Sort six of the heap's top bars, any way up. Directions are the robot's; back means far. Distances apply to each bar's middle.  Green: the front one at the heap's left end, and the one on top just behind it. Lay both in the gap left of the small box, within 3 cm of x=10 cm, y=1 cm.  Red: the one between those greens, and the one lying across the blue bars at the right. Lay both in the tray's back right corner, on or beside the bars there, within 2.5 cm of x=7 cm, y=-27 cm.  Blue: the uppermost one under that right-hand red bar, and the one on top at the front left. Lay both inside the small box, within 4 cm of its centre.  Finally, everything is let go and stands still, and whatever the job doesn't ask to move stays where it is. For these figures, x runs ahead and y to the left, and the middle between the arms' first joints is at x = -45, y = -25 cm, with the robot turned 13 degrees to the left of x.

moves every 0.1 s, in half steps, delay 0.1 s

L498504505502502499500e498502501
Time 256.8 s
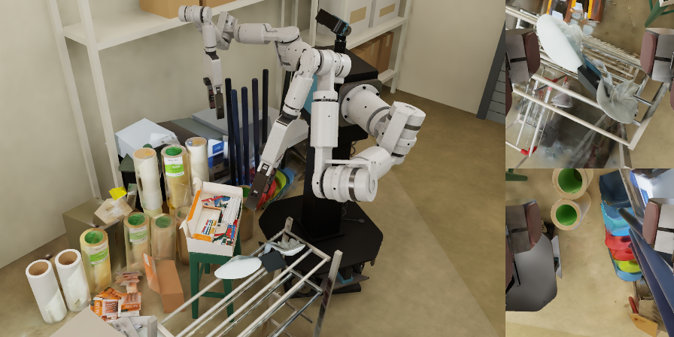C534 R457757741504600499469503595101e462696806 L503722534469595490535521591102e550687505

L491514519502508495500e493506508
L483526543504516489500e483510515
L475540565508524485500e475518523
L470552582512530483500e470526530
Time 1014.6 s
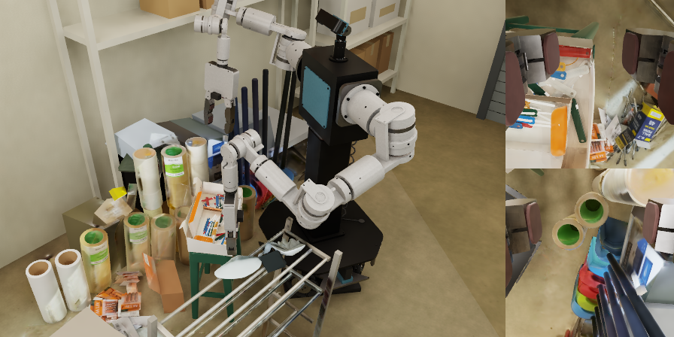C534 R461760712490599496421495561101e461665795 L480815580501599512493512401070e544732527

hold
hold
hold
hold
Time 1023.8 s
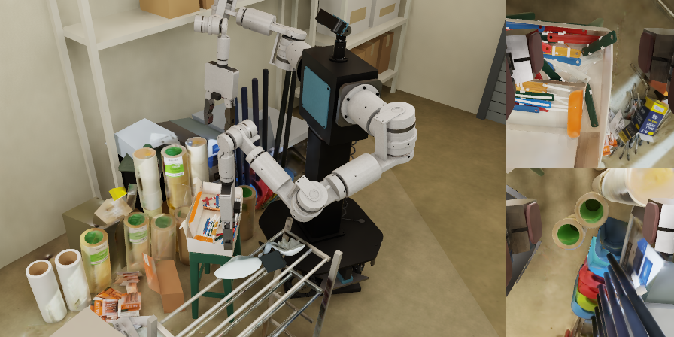C534 R461760712490599496421495561101e461665795 L477809585501599511493511401101e539732535

hold
hold
hold
hold
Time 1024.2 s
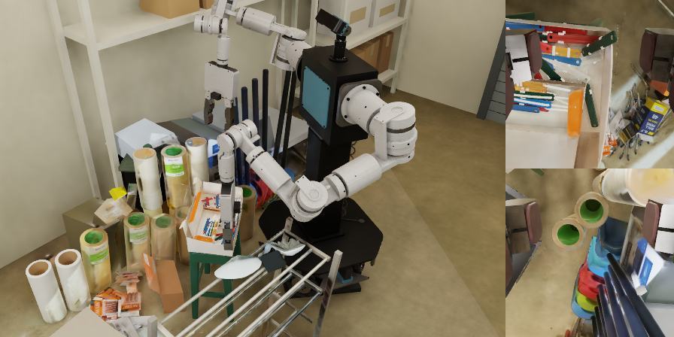C534 R461760712490599496421495561101e461665795 L477809585501599511493511401102e539732535

hold
hold
hold
hold
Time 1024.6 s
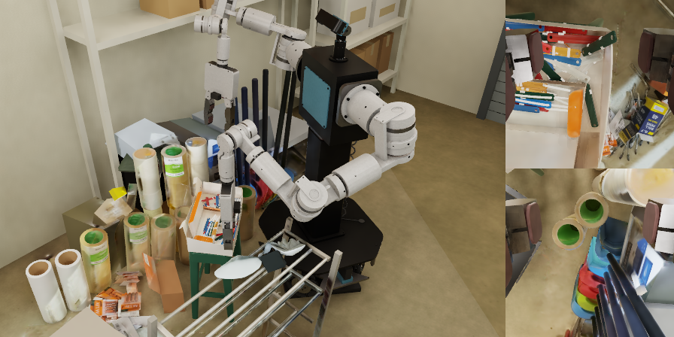C534 R461760712490599496421495561101e461665795 L477809585501599511493511401101e539732535

hold
hold
hold
hold
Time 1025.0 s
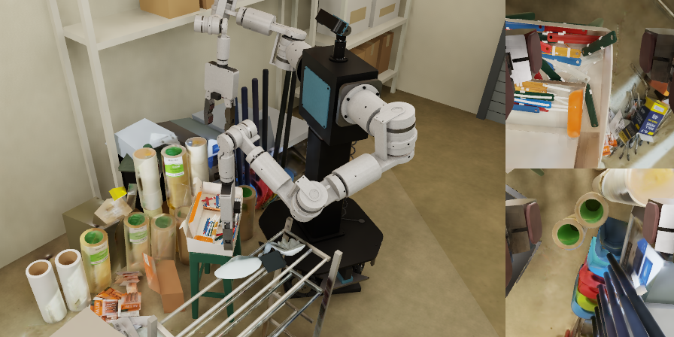C534 R461760712490599496421495561101e461665795 L477809585501599511493511401102e539732535

hold
hold
hold
hold
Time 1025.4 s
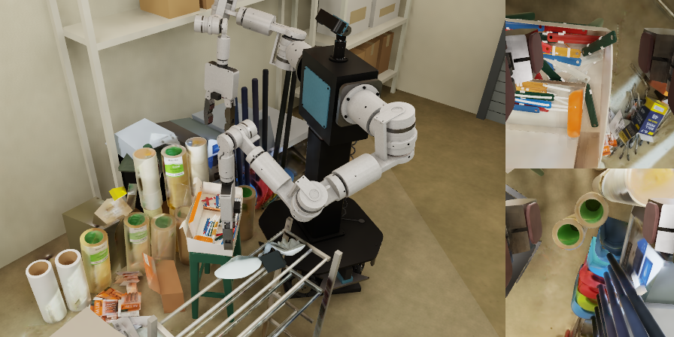C534 R461760712490599496421495561101e461665795 L477809585501599511493511401101e539732535

hold
hold
hold
hold
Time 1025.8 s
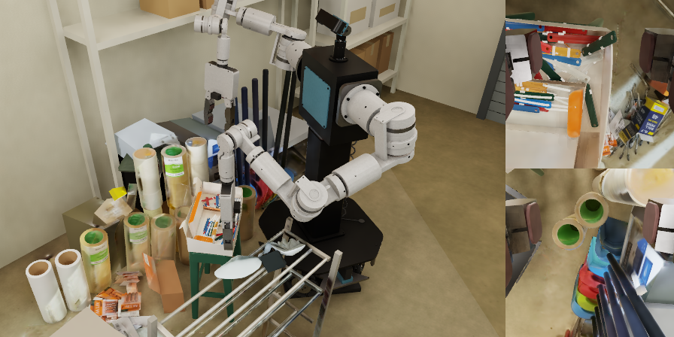C534 R461760712490599496421495561101e461665795 L477809585501599511493511401102e539732535

hold
hold
hold
hold
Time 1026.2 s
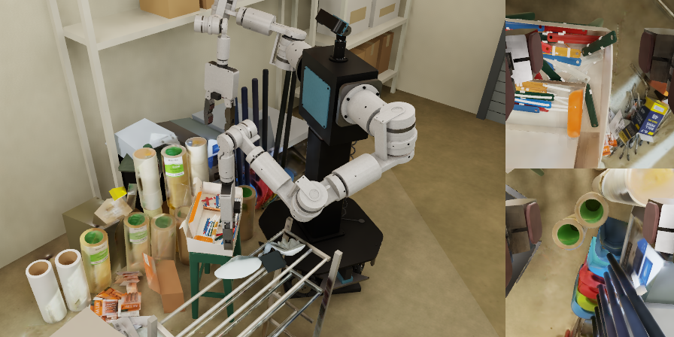C534 R461760712490599496421495561101e461665795 L477809585501599511493511401101e539732535

hold
hold
hold
hold
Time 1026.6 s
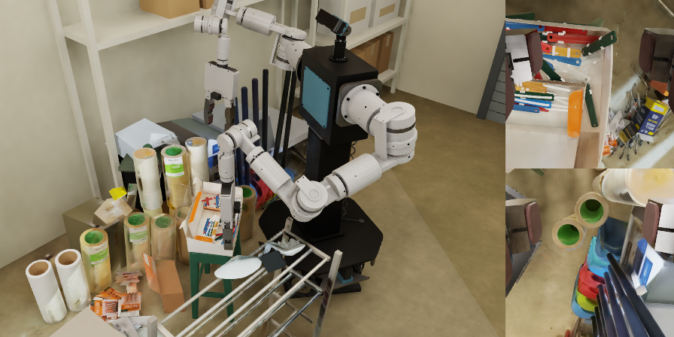C534 R461760712490599496421495561101e461665795 L477809585501599511493511401102e539732535

hold
hold
hold
hold
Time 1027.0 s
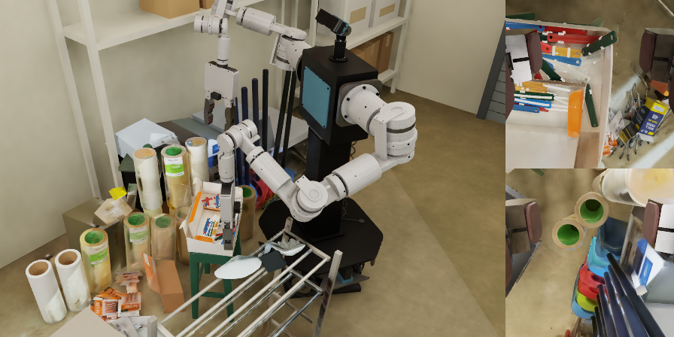C534 R461760712490599496421495561101e461665795 L477809585501599511493511401101e539732535

hold
hold
hold
hold
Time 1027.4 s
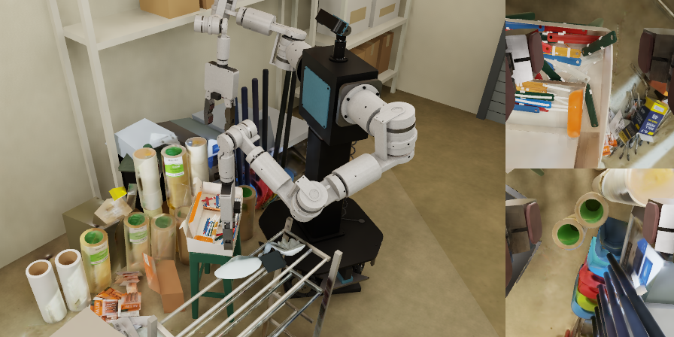C534 R461760712490599496421495561101e461665795 L477809585501599511493511401101e539732535

hold
hold
hold
hold
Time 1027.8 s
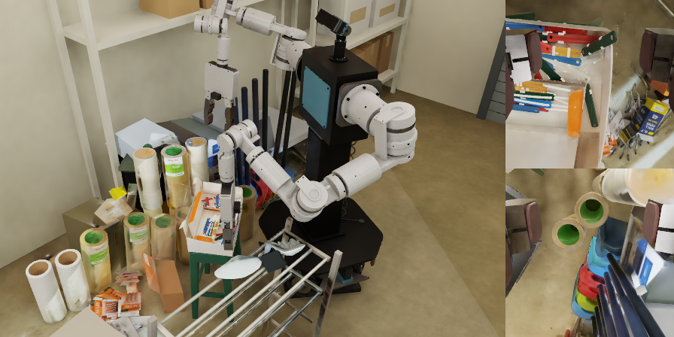C534 R461760712490599496421495561101e461665795 L477809585501599511493511401101e539732535

hold
hold
hold
hold
